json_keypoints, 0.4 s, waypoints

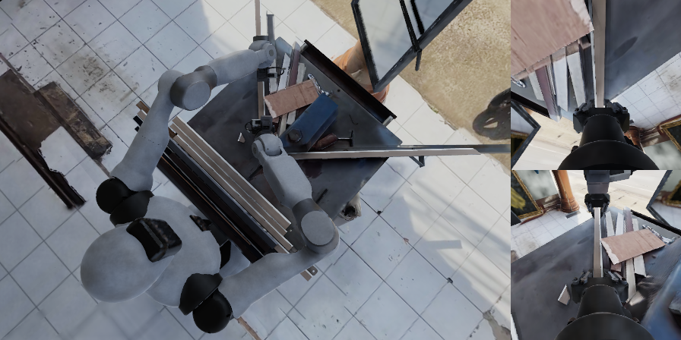R 548 187 13, 40 47 -79, 76 -65 0, 28. L 727 398 14, 27 31 -91, -76 65 0, 28. Camera 222 -126 1219, 13 15 -98, 74 -67 0
{"right": {"points": [500.4, 131.3, 107.7, 529.5, 203.1, 12.9, 566.3, 171.7, 12.7]}, "left": {"points": [694.5, 359.8, 123.5, 709.1, 413.3, 14.3, 745.7, 381.8, 14.5]}}

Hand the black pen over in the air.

{"right": {"points": [470.7, 109.7, 140.5, 496.4, 185.2, 45.9, 541.6, 145.7, 45.7]}, "left": {"points": [674.7, 347.3, 167.6, 681.8, 402.0, 56.9, 727.9, 363.8, 57.2]}}
